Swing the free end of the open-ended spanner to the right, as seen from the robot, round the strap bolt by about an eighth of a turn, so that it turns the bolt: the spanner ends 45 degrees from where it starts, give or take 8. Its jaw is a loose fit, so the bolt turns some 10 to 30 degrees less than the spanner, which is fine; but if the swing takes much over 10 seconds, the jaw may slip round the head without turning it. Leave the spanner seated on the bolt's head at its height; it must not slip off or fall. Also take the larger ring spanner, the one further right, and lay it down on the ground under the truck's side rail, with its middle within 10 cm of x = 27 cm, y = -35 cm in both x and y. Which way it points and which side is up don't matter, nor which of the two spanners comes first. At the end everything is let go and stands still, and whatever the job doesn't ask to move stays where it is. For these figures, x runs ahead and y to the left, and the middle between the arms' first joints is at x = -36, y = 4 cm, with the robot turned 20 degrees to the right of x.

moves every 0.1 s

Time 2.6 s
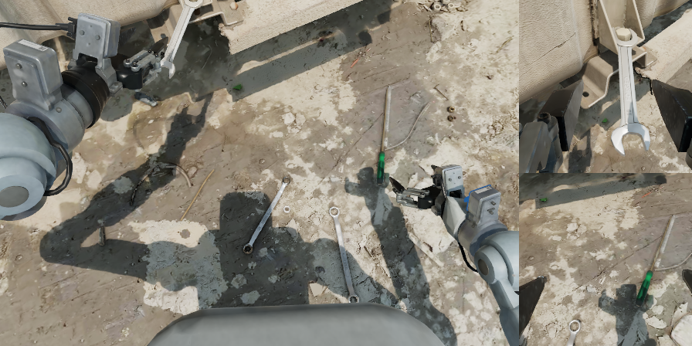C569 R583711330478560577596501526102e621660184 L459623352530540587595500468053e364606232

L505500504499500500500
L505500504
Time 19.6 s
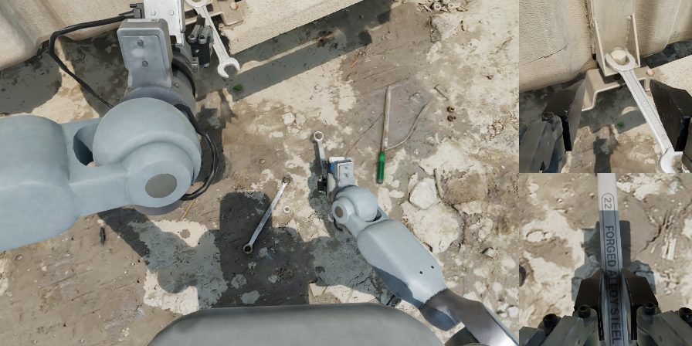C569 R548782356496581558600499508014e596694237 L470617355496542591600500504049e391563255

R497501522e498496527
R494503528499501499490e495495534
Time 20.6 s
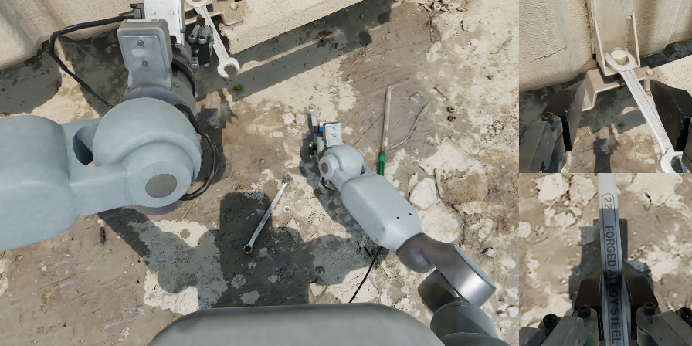C569 R543783383497582557600499507014e585689263 L470617355496542591600500504049e391563255

R492503537500501500490e477487537
R498500525e489488527
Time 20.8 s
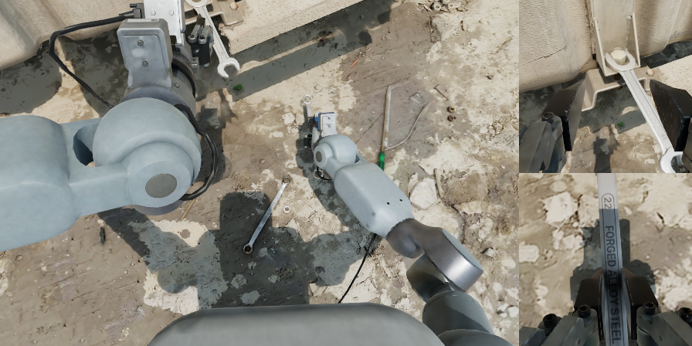C569 R541783390497581558600500506014e581687270 L470617355496542591600500504049e391563255

R502508518
R500517517
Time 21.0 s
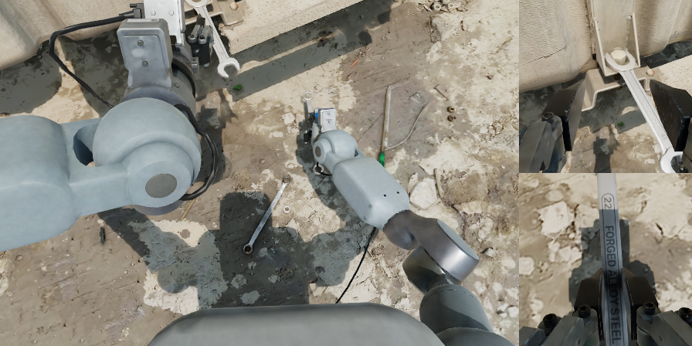C569 R541785393497581558600499506014e578685274 L470617355496542591600500504049e391563255

R498517516
R501514512
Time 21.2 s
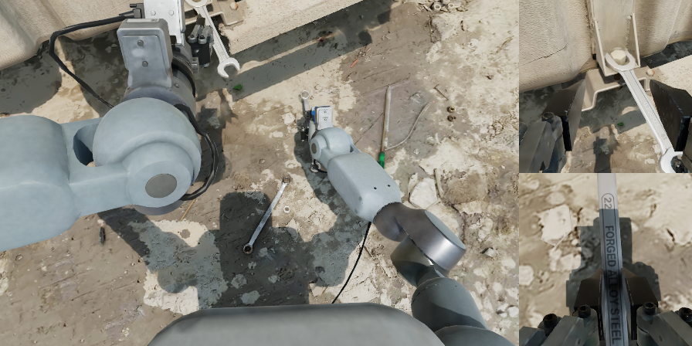C569 R540788396497581558600500506014e573684277 L470617355496542591600500504049e391563255

R504514506
R504514503
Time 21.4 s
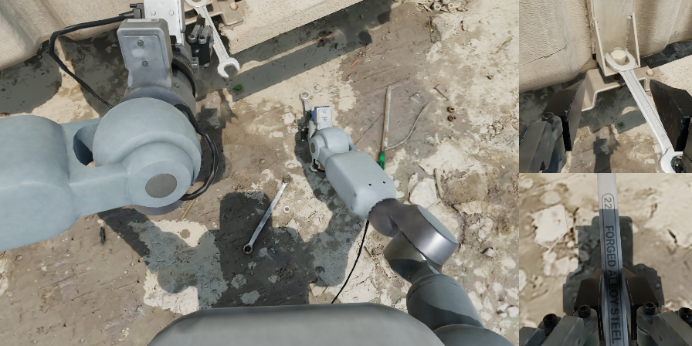C569 R540791397497582558600499506014e570683279 L470617355496542591600500504049e391563255

R502511502
R501507503
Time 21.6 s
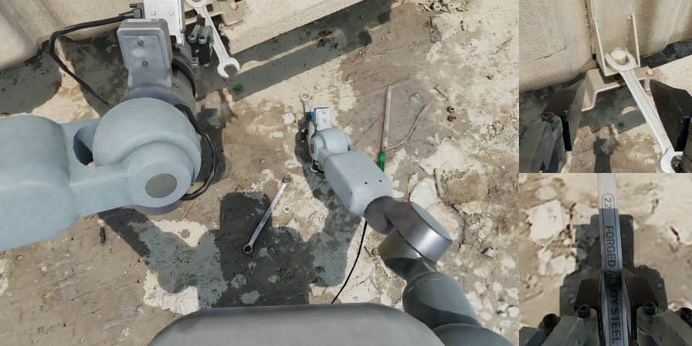C569 R540793397497582558600499506014e568683280 L470617355496542591600500504049e391563255

R501507502
R501507501
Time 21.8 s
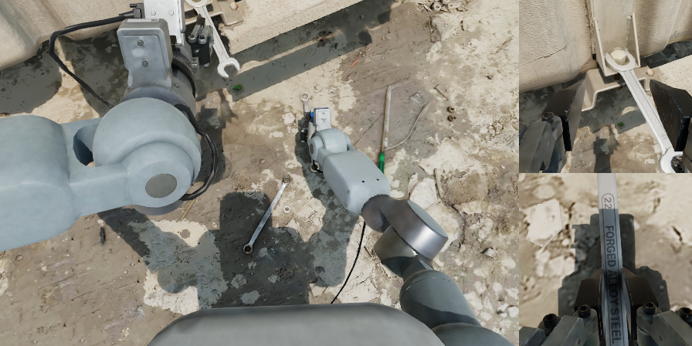C569 R540794398497582558600499506014e566682281 L470617355496542591600500504049e391563255

R501508501
R501507501e491494508
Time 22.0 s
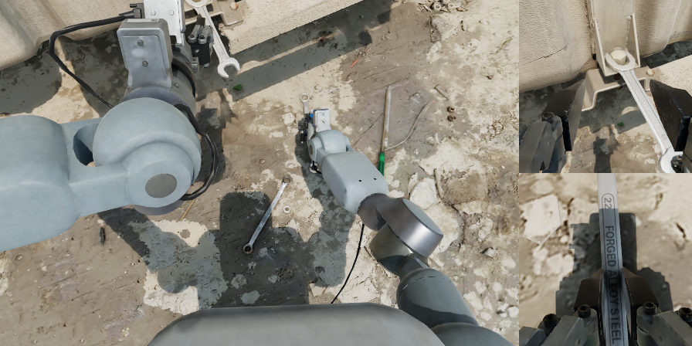C569 R540796398497582558600500506014e564682282 L470617355496542591600500504049e391563255

R501503501
R502500501
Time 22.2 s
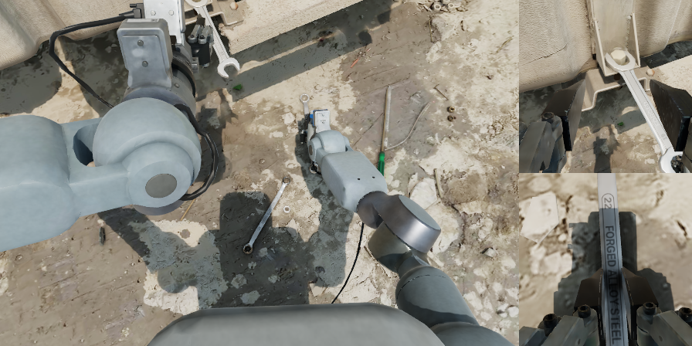C569 R540796398498582557600499506014e563681283 L470617355496542591600500504049e391563255

hold
hold
R500500501500500500532
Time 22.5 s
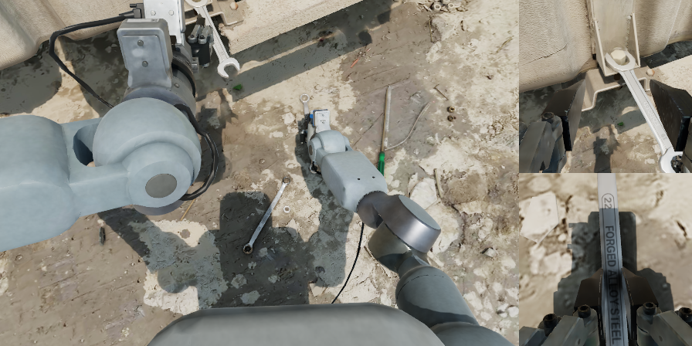C569 R540796398498582558600499506016e563681283 L470617355496542591600500504049e391563255

R500500501500500500532
R500500500500500500526
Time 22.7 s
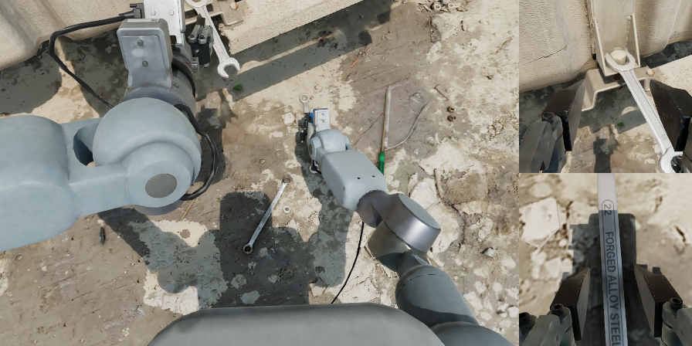C569 R540796399497581558600499506040e563681284 L470617355496542591600500504049e391563255

R500502498499500500508
R500502498
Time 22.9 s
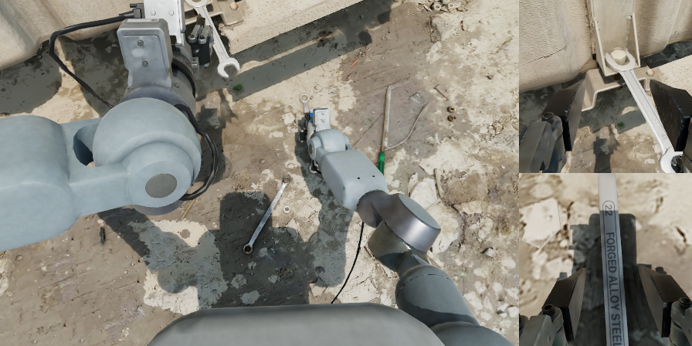C569 R540795399497581558600499506044e563681284 L470617355496542591600500504049e391563255

R501502497
R501502497
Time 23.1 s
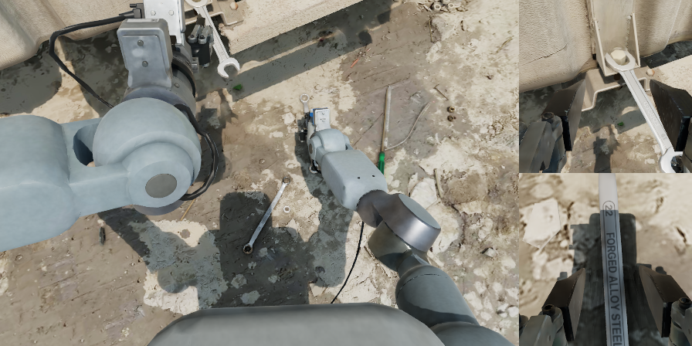C569 R540795399497581558600499506044e564681283 L470617355496542591600500504049e391563255

R501489495
R502476491
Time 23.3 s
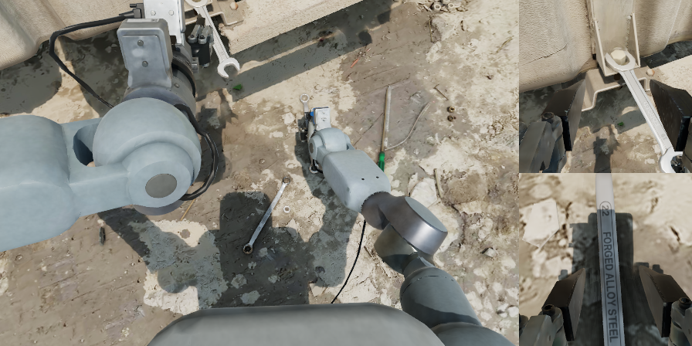C569 R542792398499582557600498505044e568682281 L470617355496542591600500504049e391563255

R498464488
R492460485
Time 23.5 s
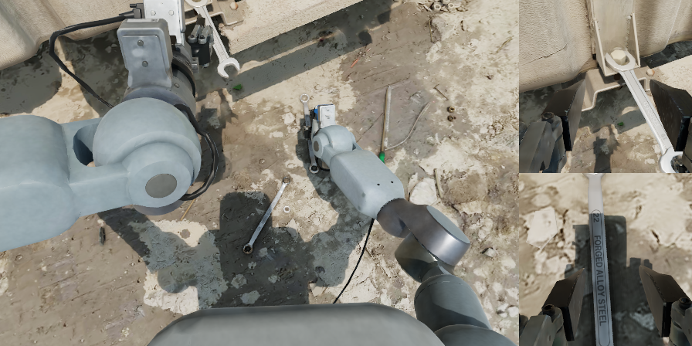C569 R543785395499582557600498505044e577683277 L470617355496542591600500504049e391563255

R490458482
R494457481
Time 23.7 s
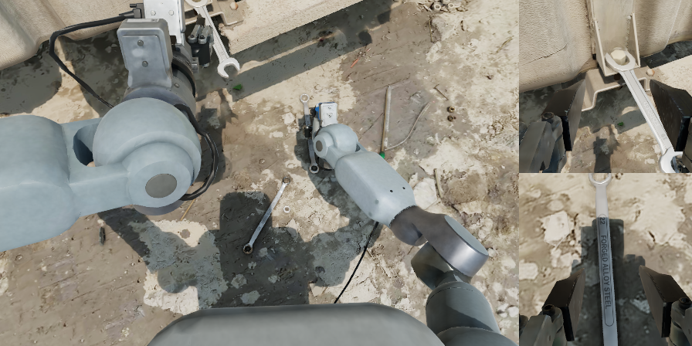C569 R542777392499582557600498505044e584684273 L470617355496542591600500504049e391563255

R495457480
R496456480e532490489
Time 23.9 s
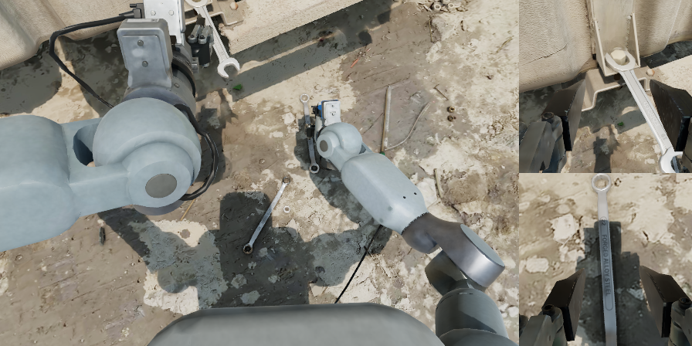C569 R542768388498582557600499505044e590683270 L470617355496542591600500504049e391563255

R496474488e522490497
R497491497
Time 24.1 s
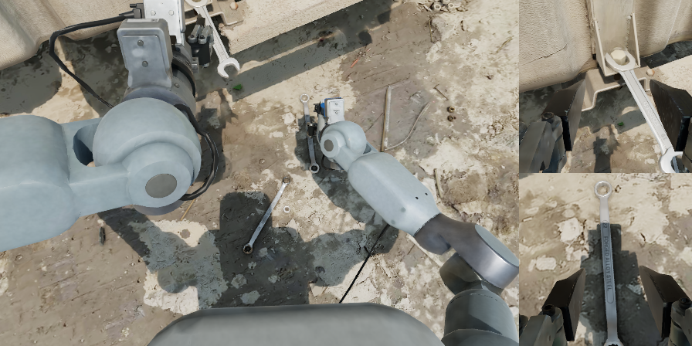C569 R542763387498582558600499505044e594681269 L470617355496542591600500504049e391563255

R496502498
R499503497
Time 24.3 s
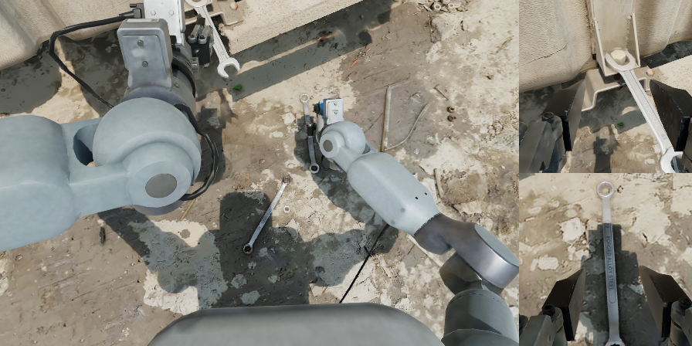C569 R541763386497582558600499506044e594681269 L470617355496542591600500504049e391563255

R499503497
R500503498
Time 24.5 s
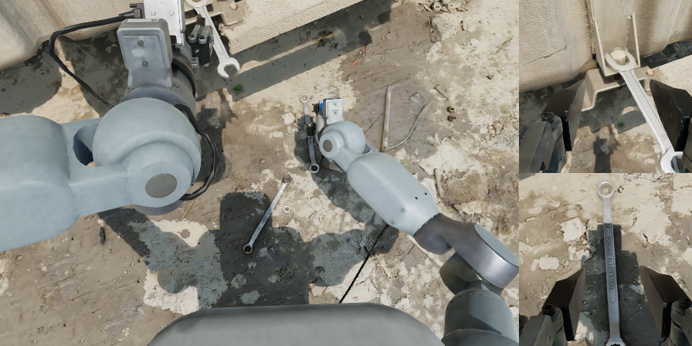C569 R541763386497581558600499506044e594681269 L470617355496542591600500504049e391563255

R500503498
R500503498
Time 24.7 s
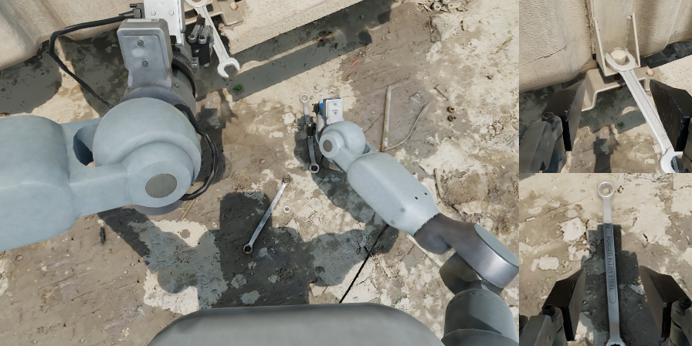C569 R541763386497581558600499506044e594681269 L470617355496542591600500504049e391563255

R500503498
R500503498
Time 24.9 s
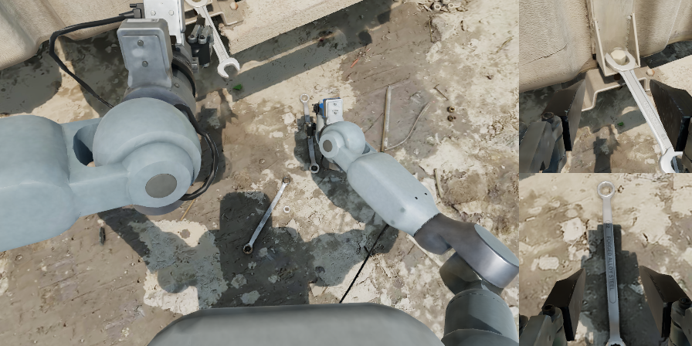C569 R541763386497581558600499506044e594681269 L470617355496542591600500504049e391563255

R500503498
R500502498
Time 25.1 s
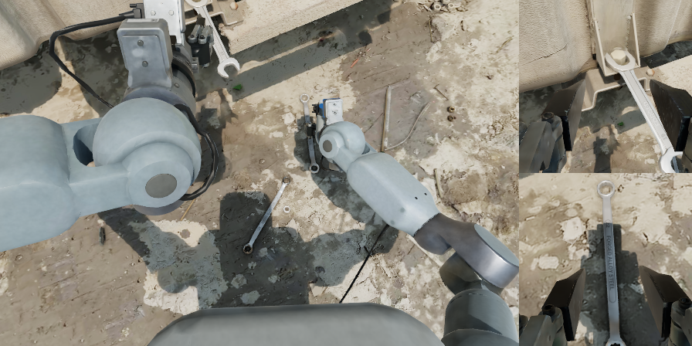C569 R541763386497582558600499506044e594681269 L470617355496542591600500504049e391563255

R500502499
hold
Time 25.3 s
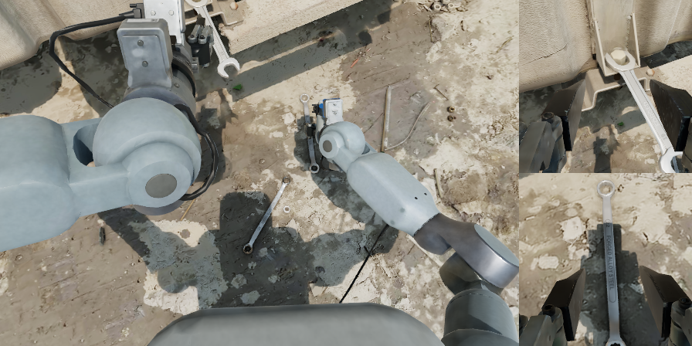C569 R541763386497582558600499506044e594681269 L470617355496542591600500504049e391563255

hold
hold
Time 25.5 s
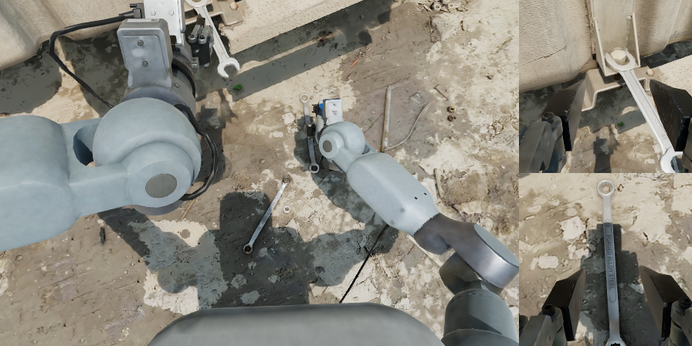C569 R541763386498582558600499506044e594681269 L470617355496542591600500504049e391563255

hold
hold
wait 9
done
